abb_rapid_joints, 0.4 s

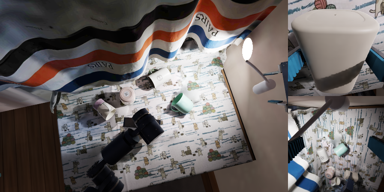R joints -87 -108 -109 108 -157 -66 -115, 380 -393 416, 29 0 -96, -96 1 -29, 91. L joints -122 -119 145 -71 -18 113 -48, 360 66 73, -10 -1 -99, -30 -95 3, 67. Camera 298 76 1028, 24 -5 -97, -22 -98 0
T_ROB_R: MoveAbsJ [-87.1,-107.7,-109.2,108.4,-157.0,-65.7,-115.2], vmax, fine, tool0;
T_ROB_R: g_MoveTo 91.4;
T_ROB_L: MoveAbsJ [-121.6,-118.8,145.0,-70.9,-17.9,113.1,-48.2], vmax, fine, tool0;
T_ROB_L: g_MoveTo 67.5;

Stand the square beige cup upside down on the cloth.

T_ROB_R: MoveAbsJ [-86.9,-107.7,-109.3,109.0,-157.0,-65.4,-115.4], vmax, fine, tool0;
T_ROB_L: MoveAbsJ [-116.5,-114.1,154.0,-86.6,-13.0,111.1,-51.4], vmax, fine, tool0;
T_ROB_L: g_MoveTo 26.6;
